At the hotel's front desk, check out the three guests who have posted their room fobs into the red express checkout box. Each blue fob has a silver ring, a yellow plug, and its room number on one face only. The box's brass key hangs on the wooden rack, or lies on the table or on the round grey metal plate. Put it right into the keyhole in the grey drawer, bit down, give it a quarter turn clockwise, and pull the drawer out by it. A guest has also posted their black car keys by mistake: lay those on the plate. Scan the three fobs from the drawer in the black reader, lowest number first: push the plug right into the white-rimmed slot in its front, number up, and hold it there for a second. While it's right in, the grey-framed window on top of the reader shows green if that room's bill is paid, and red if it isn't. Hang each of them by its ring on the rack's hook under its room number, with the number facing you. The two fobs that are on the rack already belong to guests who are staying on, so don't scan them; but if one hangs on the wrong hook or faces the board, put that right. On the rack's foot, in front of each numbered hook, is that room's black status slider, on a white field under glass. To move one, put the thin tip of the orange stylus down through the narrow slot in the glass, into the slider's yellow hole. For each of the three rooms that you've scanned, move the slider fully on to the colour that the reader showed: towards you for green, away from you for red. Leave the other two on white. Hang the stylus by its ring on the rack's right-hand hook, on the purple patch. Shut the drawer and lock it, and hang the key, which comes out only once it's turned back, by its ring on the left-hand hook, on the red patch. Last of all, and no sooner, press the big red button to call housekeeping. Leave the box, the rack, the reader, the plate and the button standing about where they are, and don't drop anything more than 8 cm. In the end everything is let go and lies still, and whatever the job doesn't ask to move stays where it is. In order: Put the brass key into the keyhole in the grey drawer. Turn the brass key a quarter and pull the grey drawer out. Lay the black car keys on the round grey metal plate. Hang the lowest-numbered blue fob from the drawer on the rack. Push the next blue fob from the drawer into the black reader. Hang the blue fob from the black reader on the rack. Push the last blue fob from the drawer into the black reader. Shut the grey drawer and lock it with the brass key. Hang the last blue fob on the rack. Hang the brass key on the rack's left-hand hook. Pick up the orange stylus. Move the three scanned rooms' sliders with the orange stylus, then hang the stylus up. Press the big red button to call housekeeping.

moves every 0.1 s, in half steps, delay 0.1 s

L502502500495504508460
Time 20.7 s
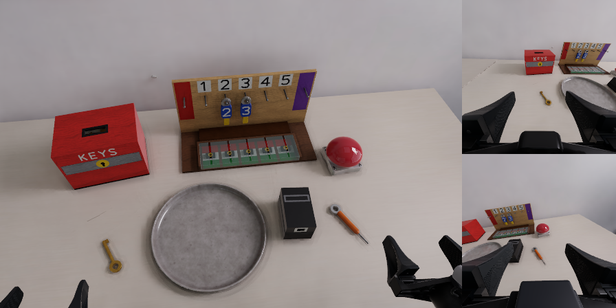C552 R580626299488521597598516509099 L431630283493530595599494509099

L502504502490508515460
L506508505478518538460
L507506509468528555477
L509506513462540570490
L508508515460548578500
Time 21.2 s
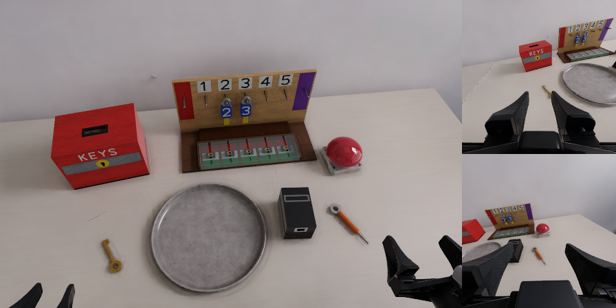C552 R580626299488521597598516509099 L432633284496545589598521494042

L508512519459554580500
L508516523459560580500
L509518525460564576500
L511520527460568572500
L513524530463570568500
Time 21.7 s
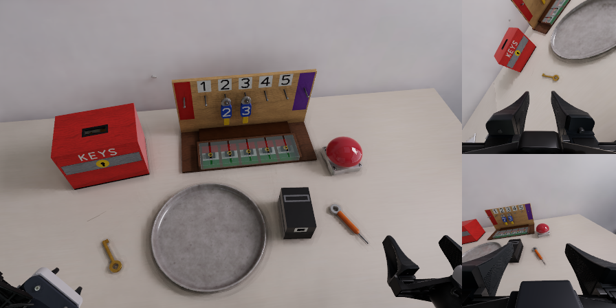C552 R580626299488521597598516509099 L435638287498569573559560445042

L513528532463570567500
L515532534463574567500
L515536534463576567500
L517540534463578563500
L517544534464580561500
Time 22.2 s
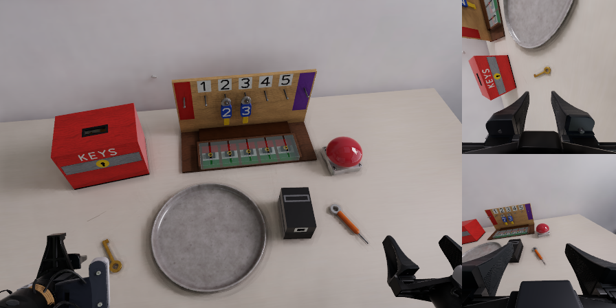C552 R580626299488521597598516509099 L438646293495585553493552415042

L517550532464582559500
L517554530462584556500
L517554528464580553500
L515552526465576549500
L512540519472558537500
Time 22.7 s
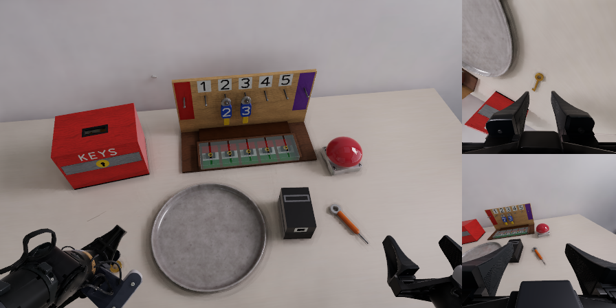C552 R580626299488521597598516509099 L441658298486593534432516429042

L507530511479542526500
L502516504488524515500
L500508502495510508500
L500502500498504504500
hold
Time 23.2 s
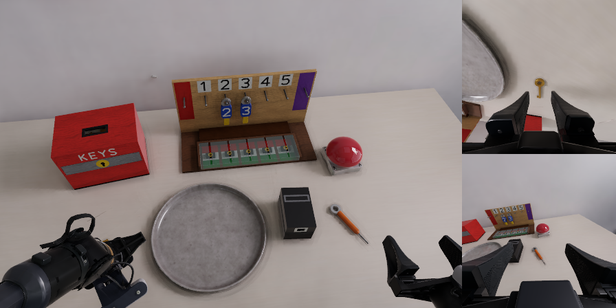C552 R580626299488521597598516509099 L442661300482594530419503442042

hold
L500510502
L498518504
L497534510
L494546515500498500500
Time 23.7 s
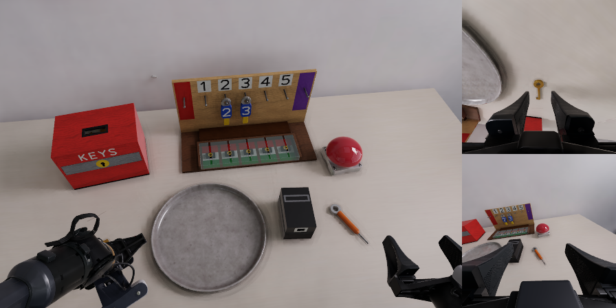C552 R580626299488521597598516509099 L441664300480594528418500442042

L494550515
L493548513
L493536509
L495524506
L498512502
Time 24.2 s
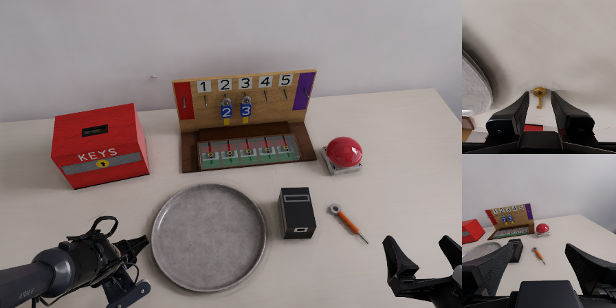C552 R580626299488521597598516509099 L440672303479594528418499442042

L498508500
L498506498
L498506498
L500504498
L498504496
L498504496
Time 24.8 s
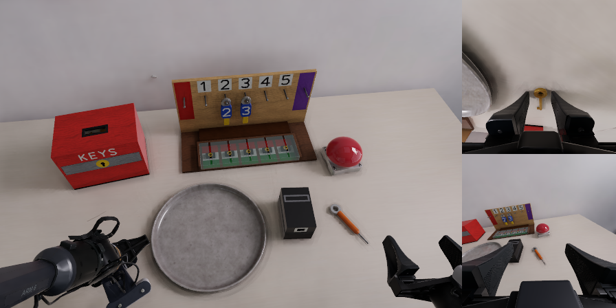C552 R580626299488521597598516509099 L440672303480594529418500442042

L500504496
L500504496
L498504496
R484490502501494508460 L498504496498500500460
R467478507500486516460 L500504496498500500460
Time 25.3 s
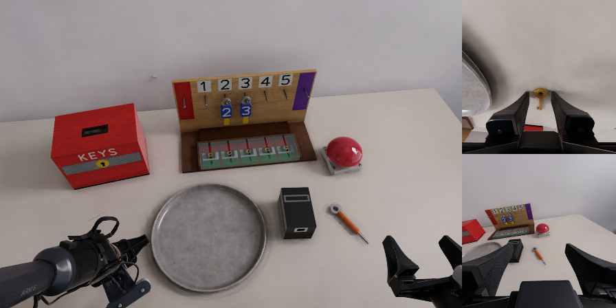C552 R579626299488521597598516509085 L440672303480594529419501442026

R442450520500480542460 L498504496498500500474
R426422533497478564460 L498504496498500502477
R418402552493484588473 L498504496498500502477
R417394568487488601490 L498502496498500502477
R425404587483498607500 L498496496
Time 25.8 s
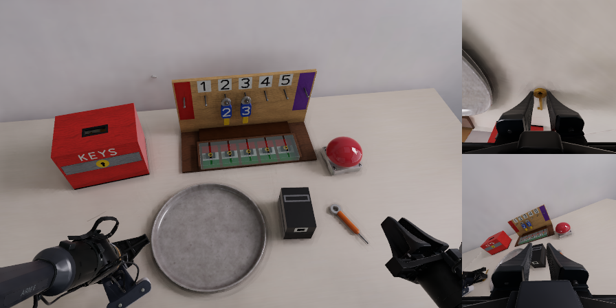C552 R565614306466517592579559519026 L440672303480594529419501442024

R431414599479506608500 L500488496
R440440616477516606500 L500468496
R445460627475522602500 L498448496
R451486624478528592500 L509432507505492494490
R453504618481532583500 L524426521509488487490
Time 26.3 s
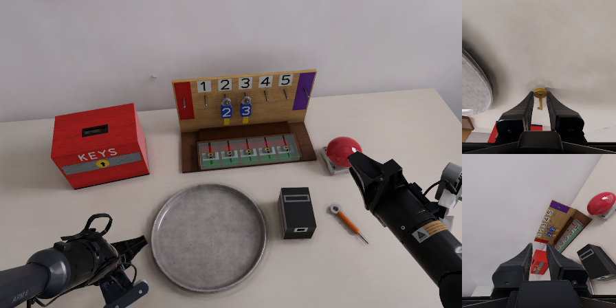C552 R551604330466509594519598497026 L440668302480594527419499442024

R469510585488526559500 L560432544519474470490
R482512558494520540500 L590438562525462454490
R491502529500510520500 L622436579531448437490
R494496515501506508500 L641432589534440425490
R495494508 L651424594533436417490
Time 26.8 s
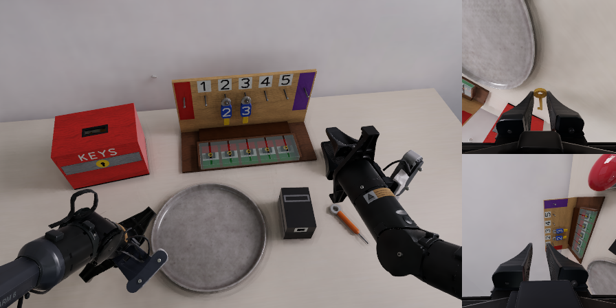C552 R547607341477509597491599489026 L457658312499593536442529424024

R498494504 L651416594529434413490
R498496504 L645406590523436410490
R498496504 L642398585520436410490
R498496504 L634388580516438407490
R498498502 L627382578512438405490
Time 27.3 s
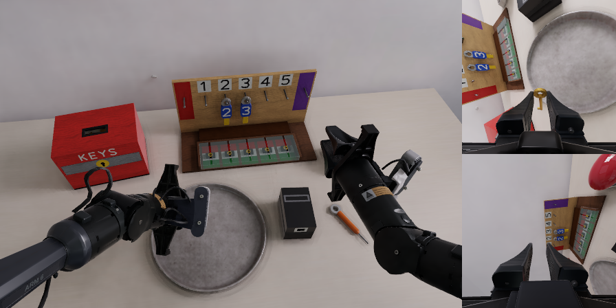C552 R547607342478509597490599489026 L485644329528579555506555417024

L617374571508440402490
L612368566506442400490
L607370557502446400490
L601374553499448397490
L594386546493452397490
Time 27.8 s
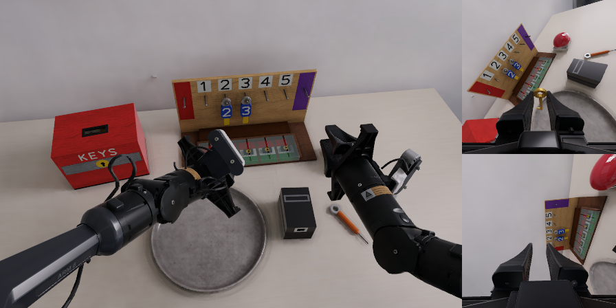C552 R547607342478508597491599489026 L507625342545556570567531432024

L586394541491452394490
L579402534487456394490
L573406530485458394490
L566412525483458394490
L558416522481458393490
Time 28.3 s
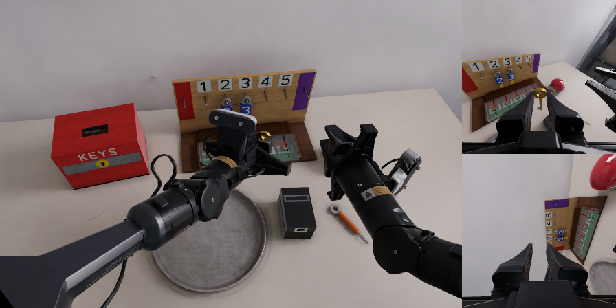C552 R547607342478508597491599489026 L522613349550534580586468460024

L548424517479458393490
L539430516479458395490
L531440511477458395490
L525450507477458397490
L518460502478460403490
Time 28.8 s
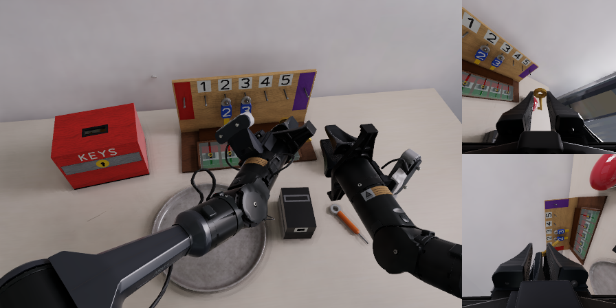C552 R547607342478508597491599489026 L530609352540519590552414495024

L514466497481462410490
L508466497487472432490
L504466496493480451490
L502462496499488472490
L500460498504492482490
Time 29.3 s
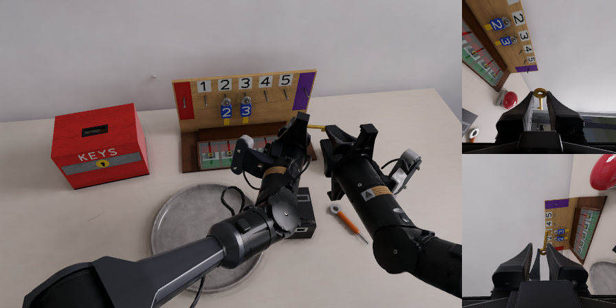C552 R547607342478508597491599489026 L532611352529517594513402514024

L500460498507496489490
L502460498507498491490
L502460498507500493490
L502460496507500495490
L502464498507500495490
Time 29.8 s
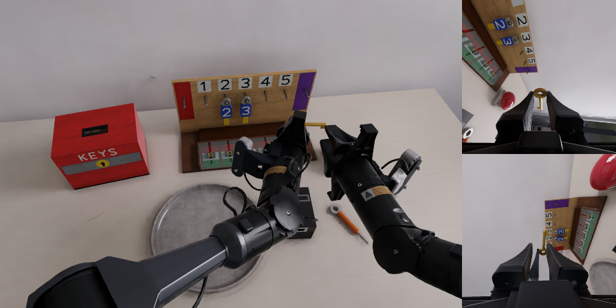C552 R547607342478508597491599489026 L531610352528516595509401514024

L500468498506500497490
L500478498
L500488498
L500496498
hold
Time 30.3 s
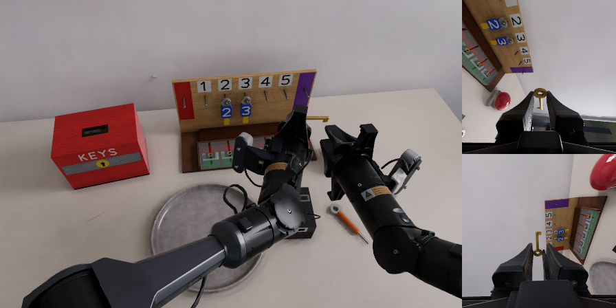C552 R547607342478508597491599489026 L531606352528513595508401511024

hold
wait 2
R495498508502500498500
R490496515504500496500
R485494531507500495500
R481492544509502493500
